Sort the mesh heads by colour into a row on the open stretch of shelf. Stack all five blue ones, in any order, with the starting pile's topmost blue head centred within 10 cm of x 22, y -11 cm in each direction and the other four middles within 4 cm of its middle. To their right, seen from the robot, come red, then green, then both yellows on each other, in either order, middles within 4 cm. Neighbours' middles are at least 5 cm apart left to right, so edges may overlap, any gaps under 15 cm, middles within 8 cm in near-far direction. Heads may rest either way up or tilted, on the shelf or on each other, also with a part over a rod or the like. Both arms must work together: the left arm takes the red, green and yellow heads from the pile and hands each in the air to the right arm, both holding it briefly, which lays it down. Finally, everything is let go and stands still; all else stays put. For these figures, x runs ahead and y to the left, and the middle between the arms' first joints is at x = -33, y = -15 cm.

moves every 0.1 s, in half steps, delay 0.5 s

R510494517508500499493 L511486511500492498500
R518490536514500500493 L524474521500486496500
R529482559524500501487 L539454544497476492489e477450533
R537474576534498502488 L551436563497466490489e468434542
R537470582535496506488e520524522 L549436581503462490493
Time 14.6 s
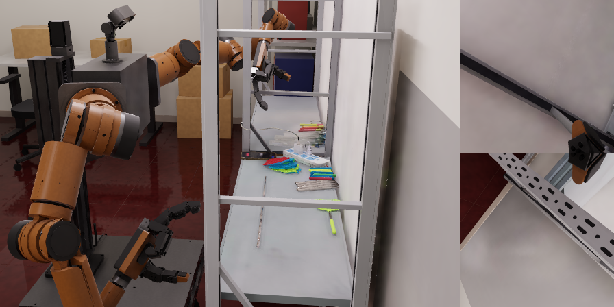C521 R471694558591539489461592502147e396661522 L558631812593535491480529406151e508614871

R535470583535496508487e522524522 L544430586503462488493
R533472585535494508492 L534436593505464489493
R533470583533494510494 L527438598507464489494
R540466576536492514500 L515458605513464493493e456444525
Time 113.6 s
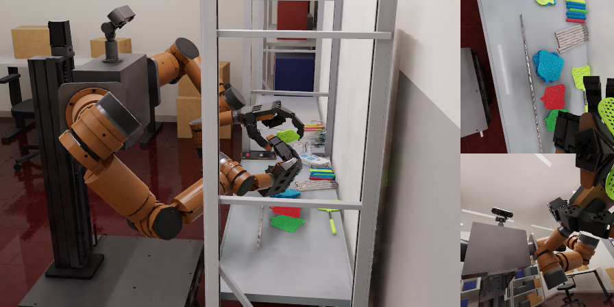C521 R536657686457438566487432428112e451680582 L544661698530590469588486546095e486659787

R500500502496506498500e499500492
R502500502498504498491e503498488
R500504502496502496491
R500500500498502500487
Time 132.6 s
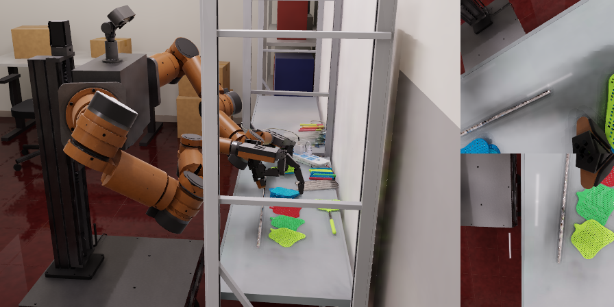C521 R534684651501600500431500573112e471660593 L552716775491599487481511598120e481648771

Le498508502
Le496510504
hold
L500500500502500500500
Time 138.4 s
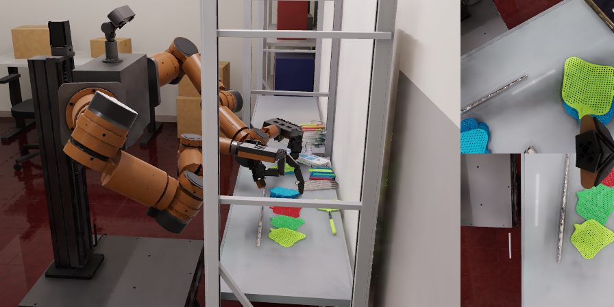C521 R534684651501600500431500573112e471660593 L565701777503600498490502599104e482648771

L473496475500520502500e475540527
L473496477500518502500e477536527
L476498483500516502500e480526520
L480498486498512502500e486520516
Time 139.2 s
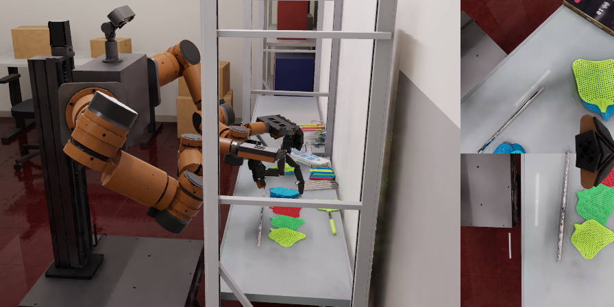C521 R534684651501600500431500573112e471660593 L557697768500600500519500598104e473666781

hold
hold
L493506507498508502500
L485514514495514507500
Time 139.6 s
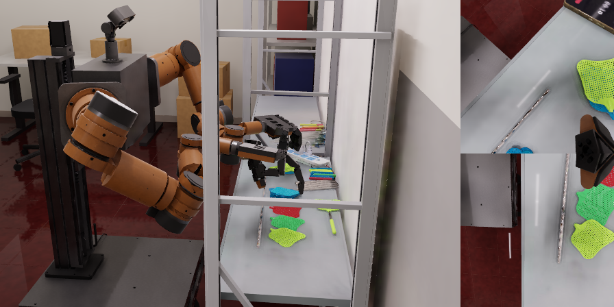C521 R534684651501600500431500573112e471660593 L556697767500600500521500598104e471670785

L472526523489524511500
L463534530484532516500e488558612
L462542534484532516500e491548618
L465542534485532514500
L478542522491518509500
L493536509498506502500
L496524502
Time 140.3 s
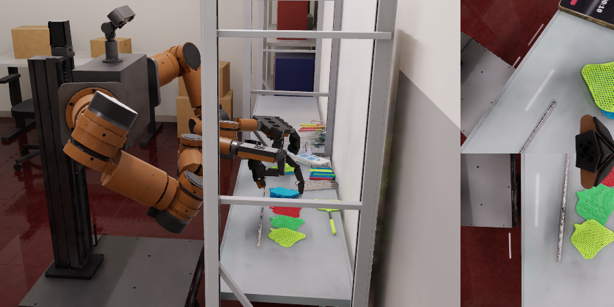C521 R534684651501600500431500573112e471660593 L550702771490599492538512592104e467677798

L498516502
L500508502
hold
hold
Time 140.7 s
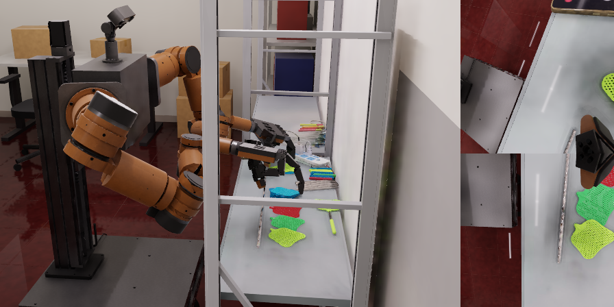C521 R534684651501600500431500573112e471660593 L545711775482597487550521584104e465684814

hold
L488502497500498500500
L475502497498496500500
L470502497
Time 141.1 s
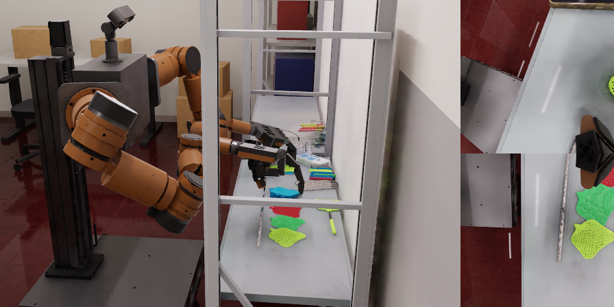C521 R534684651501600500431500573112e471660593 L545713775482598487551520584104e463684816

L468502498
L465502496500498502500
L465502496
L472502497
L478502498500498500500
L488500499e506498503
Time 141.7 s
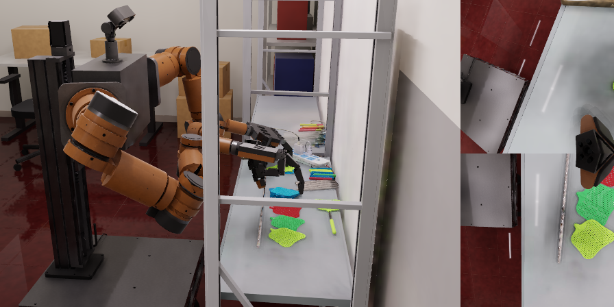C521 R534684651501600500431500573112e471660593 L539713775482597486549521585104e460685815

Le513498507
hold
hold
hold
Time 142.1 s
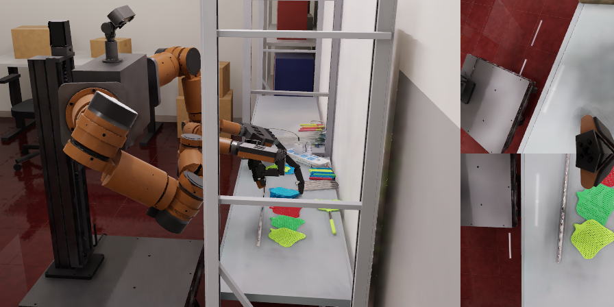C521 R534684651501600500431500573112e471660593 L533713774482597486548521585104e457686815

L490502499
L480502500
L474502499
L470502497
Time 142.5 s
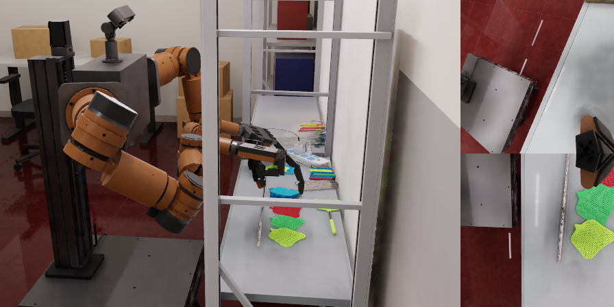C521 R534684651501600500431500573112e471660593 L532713774482597486547521585104e457686815

L468500499500498500500
L468500499e498500502
L468502498e502498504
L470500497500498500500
L468500499
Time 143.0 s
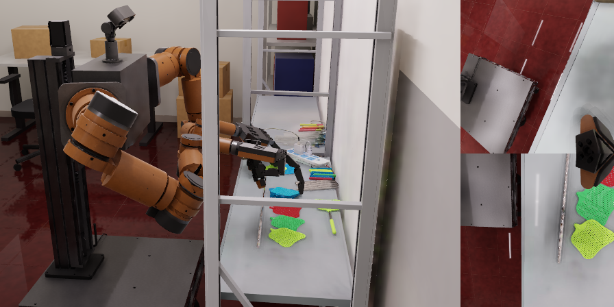C521 R534684651501600500431500573112e471660593 L527713774482597486547521585104e455686816

L468502499
L468502498500498500500e500500500
L468502498e504498498
L472500497502498500500
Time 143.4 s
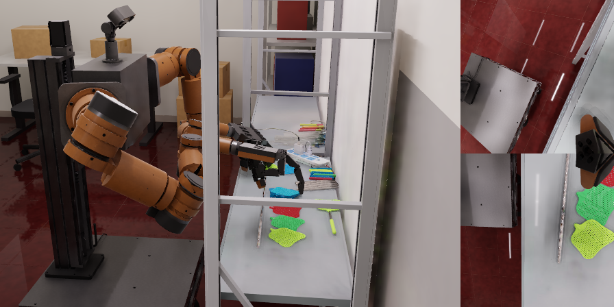C521 R534684651501600500431500573112e471660593 L519713774482597485546521586104e453686816

L470500499
L468500498
L468500498
L468500499500498500500
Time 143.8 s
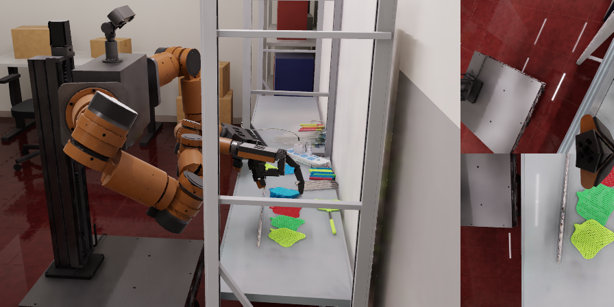C521 R534684651501600500431500573112e471660593 L513713774483597485545521587104e451686816

L468502499
L474502499
L478500498500498500500
L488500499
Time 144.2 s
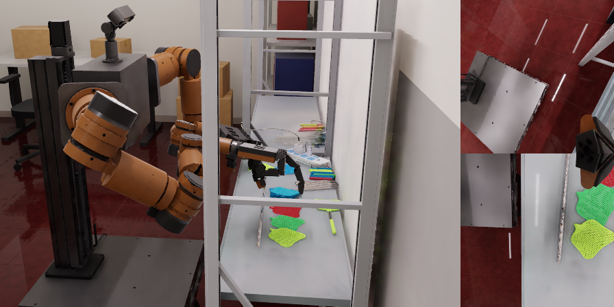C521 R534684651501600500431500573112e471660593 L506713773483597486544521588104e448686815

hold
hold
hold
L504482500
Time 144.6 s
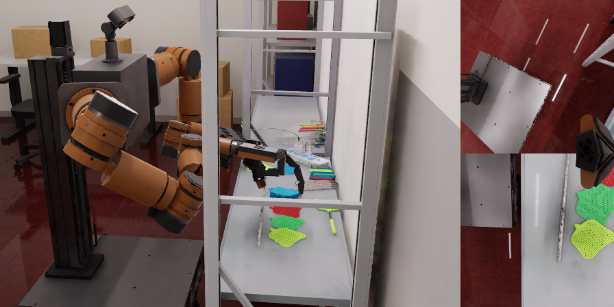C521 R534684651501600500431500573112e471660593 L500713773483598485542520588104e444686814

L510464497500502498500
L545466485505508489508
L574470478512512483508
L580472477514514482508
L582474477514514482506
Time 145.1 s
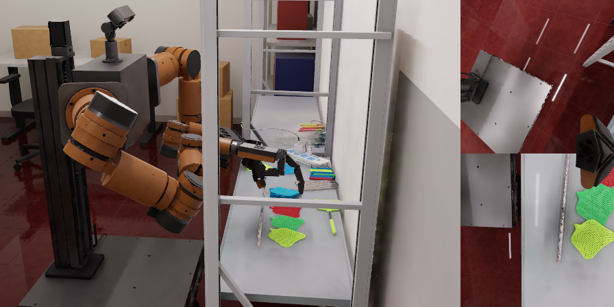C521 R534684651501600500431500573112e471660593 L500711773483598486543520588104e446686813

L561480485508510485500
L537486490505506491500
L518494496504504496500
L504498500
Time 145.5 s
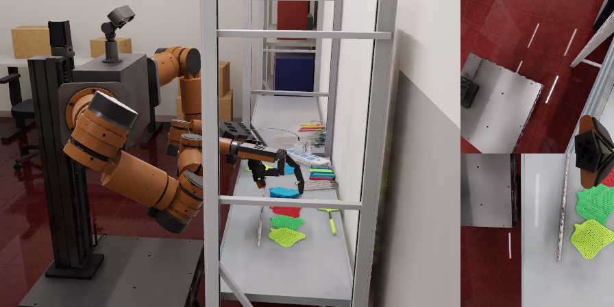C521 R534684651501600500431500573112e471660593 L515704769494600496553507585117e453685812

hold
hold
hold
L503506506497498506486
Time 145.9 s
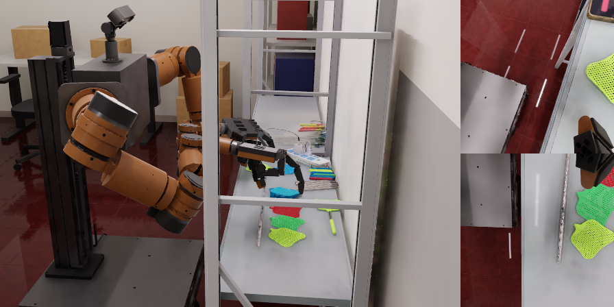C521 R534684651501600500431500573112e471660593 L522702767500600500557500582118e458684812

L505512513492498515486
L511524523486498522500
L513536529481496528500
L508536519488496517500
L505532508e508500519
L500524504e510500515
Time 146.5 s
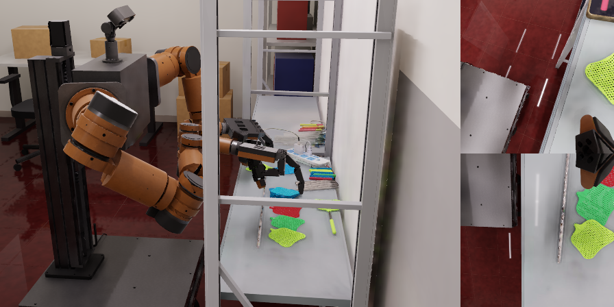C521 R534684651501600500431500573112e471660593 L523704769492600495556509583104e459684814

L500514502
L500508502
hold
hold
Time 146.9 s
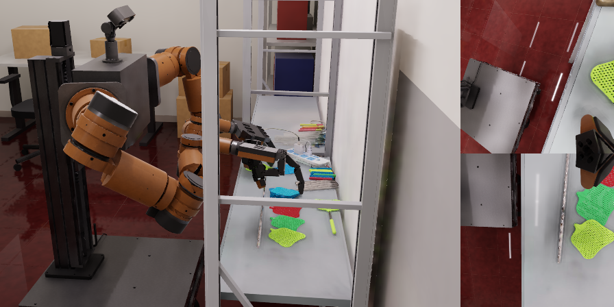C521 R534684651501600500431500573112e471660593 L524711772482597487552521583104e460685818

hold
L490502497498500502500
L479502496
L474502497
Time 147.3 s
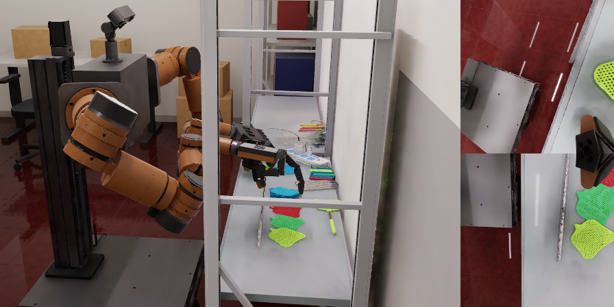C521 R534684651501600500431500573112e471660593 L525713772482598487552520583104e461685819

L472500497
L469500495500498502500
L469502495
L469502495
L470500497e495500494
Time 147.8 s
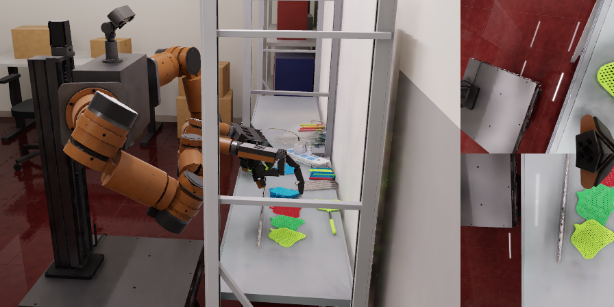C521 R534684651501600500431500573112e471660593 L521713772481597487552521583105e459685819

L470500497500498500500e495500494
L471500495
L475500495
L479500496
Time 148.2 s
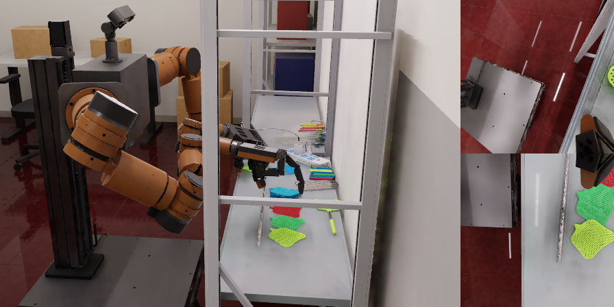C521 R534684651501600500431500573112e471660593 L513713771481597487551522583105e455686817

L490500499
hold
hold
hold
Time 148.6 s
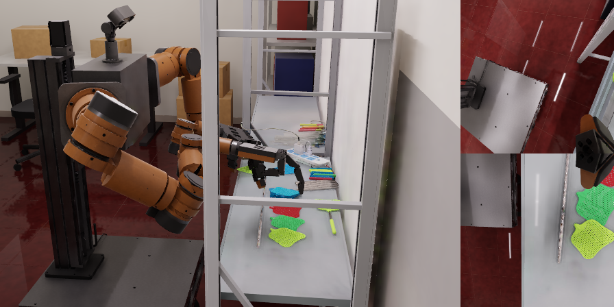C521 R534684651501600500431500573112e471660593 L508713770481597486551522584105e454686817

L488502499502496500500
L478502498
L472502497500498500500
L468502498
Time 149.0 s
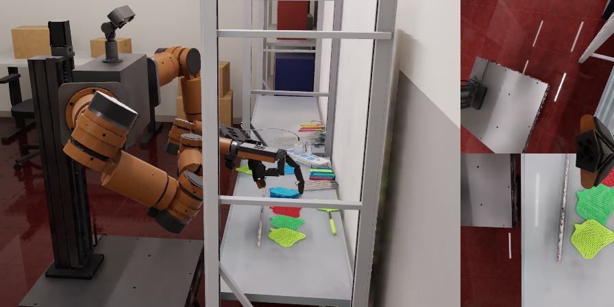C521 R534684651501600500431500573112e471660593 L507713770481597486551522584105e452686816

L472500497
L477500496500498500500
L488500497e479500494
Le486500500
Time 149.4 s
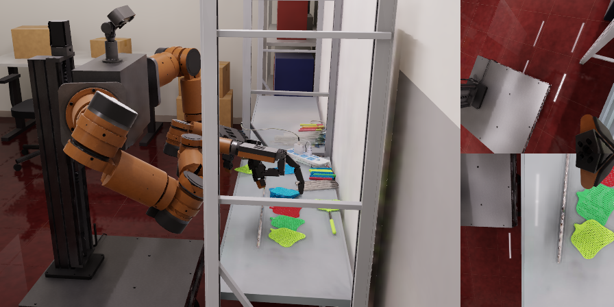C521 R534684651501600500431500573112e471660593 L503713770482597487549521585105e450686815

hold
hold
hold
L504484502
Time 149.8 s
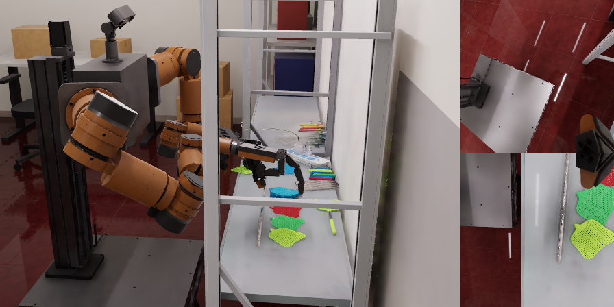C521 R534684651501600500431500573112e471660593 L498713769482597486548521585105e447686814

L506470501502502498500
L538470500505508489508
L566472501510510483508
L573476502514510478508
L572480500514510478506
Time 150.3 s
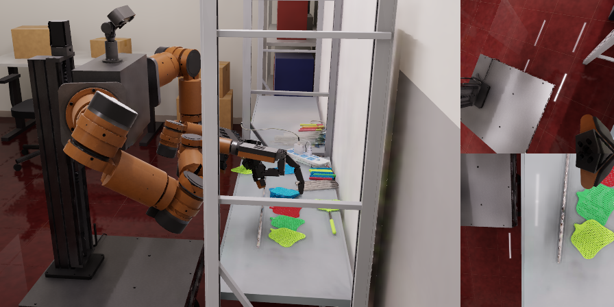C521 R534684651501600500431500573112e471660593 L498712769481597487548521585105e447686814

L555484502508508485500
L534488502505504491500
L516496500
hold
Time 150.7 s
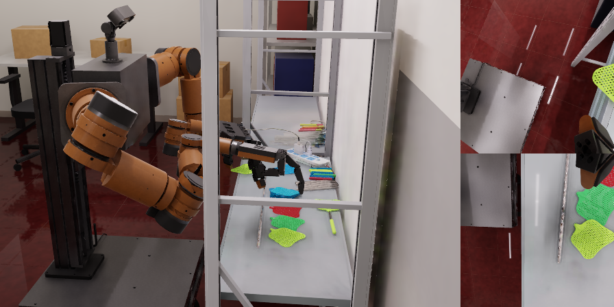C521 R534684651501600500431500573112e471660593 L510706769492600495555509583117e453685814

hold
hold
L486504516502500504500
L469510534503500508500
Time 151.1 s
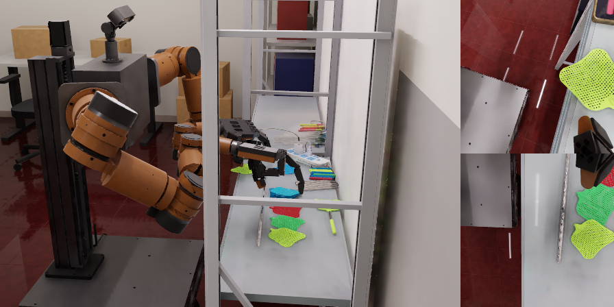C521 R534684651501600500431500573112e471660593 L518704770500600500559500581119e459685817

L450522558503500512500
L434530576506498515500
L454540553505498511500
L477548527503500506500
L489534513
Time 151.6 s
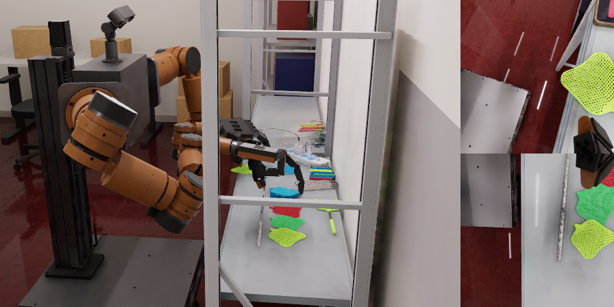C521 R534684651501600500431500573112e471660593 L515705773497600501559501581119e457685820

L498518502
L500508500e486502502
Le488502501
hold
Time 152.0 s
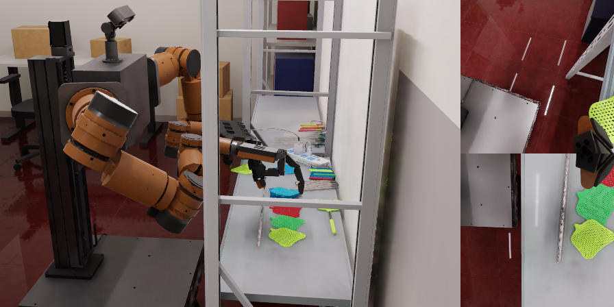C521 R534684651501600500431500573112e471660593 L505713784489599504558503582119e452686828

hold
hold
hold
L500500498
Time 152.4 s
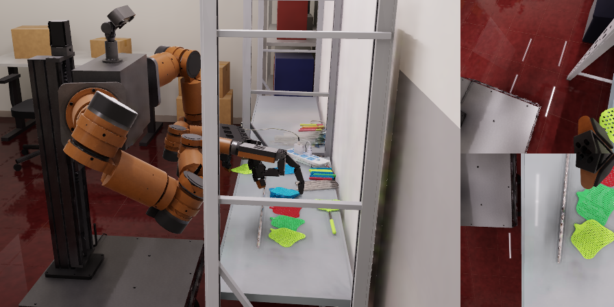C521 R534684651501600500431500573112e471660593 L505716785488599504558503581119e450687830

L498500498502500500500
L498500498504502498488
L500500498504504496488
L502500500
L504500502
L504502504
L504502502502500498500
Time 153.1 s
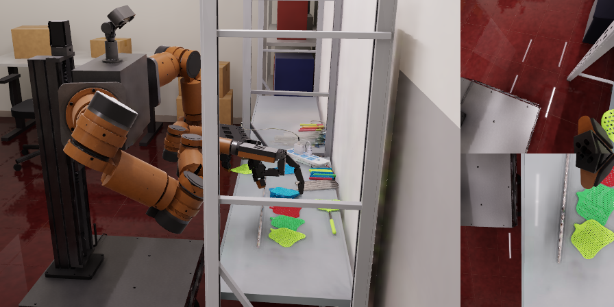C521 R534684651501600500431500573112e471660593 L505716785489599506558502581107e450687830

L502502502504500496500
L502504502
hold
hold
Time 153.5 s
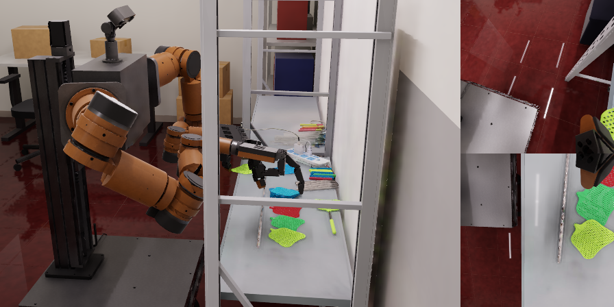C521 R534684651501600500431500573112e471660593 L505716785490599507559500580107e450687831

hold
hold
hold
hold
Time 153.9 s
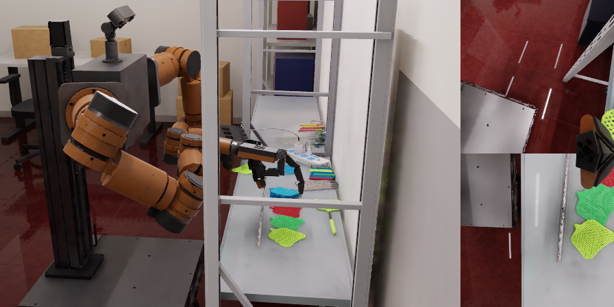C521 R534684651501600500431500573112e471660593 L506716785492599508559498580107e450687831

L500500498502500496500
L500500498503502492500
L498502500504502496495
L498502498502502498495
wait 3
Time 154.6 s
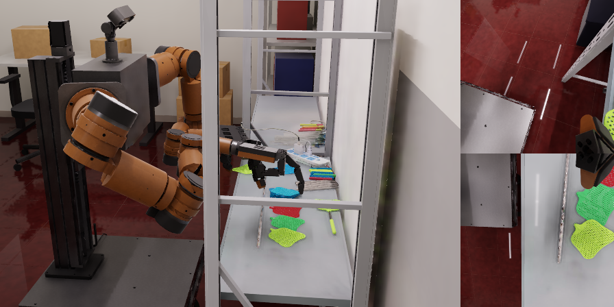C521 R534684651501600500431500573112e471660593 L506716785495599509560495580105e450687831

hold
hold
hold
hold
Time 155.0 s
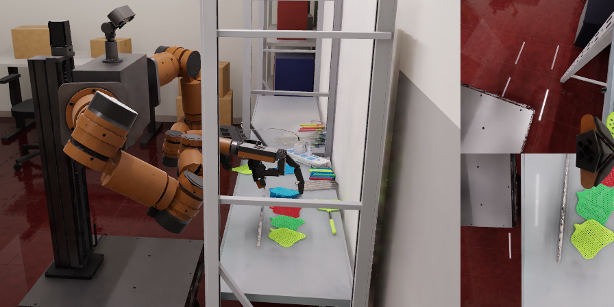C521 R534684651501600500431500573112e471660593 L506716785496599510560495580102e450687831

hold
L502500502500502500494
L502500502500502500495
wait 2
L500500496500508500500
L499500490500514500500
L496500486500518500500
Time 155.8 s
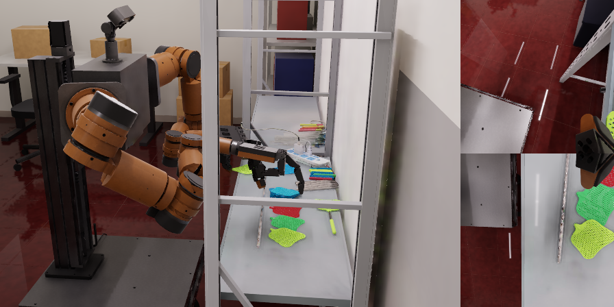C521 R534684651501600500431500573112e471660593 L506716785497599510561494579096e450687832

L496500484500522500500
L496500484500524500500
L496500484500524500500
L496500484500522500500
